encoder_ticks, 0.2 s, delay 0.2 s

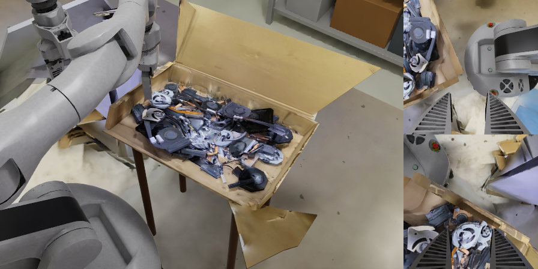R joints 42 17 -121 -45 26 -2 64, 506 178 105, 4 8 -100, 57 82 9, 76. L joints -39 87 89 -157 -32 67 -60, 300 184 202, 0 -21 -98, -100 1 0, 63. Camera 89 -711 1124, 34 50 -79, 83 -56 0
2522,2247,672,1530,2342,2021,2779,76,1609,3043,3060,257,1684,2805,1370,63

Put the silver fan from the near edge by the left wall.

2599,2214,701,1460,2369,1994,2808,78,1609,3043,3060,257,1684,2805,1370,64
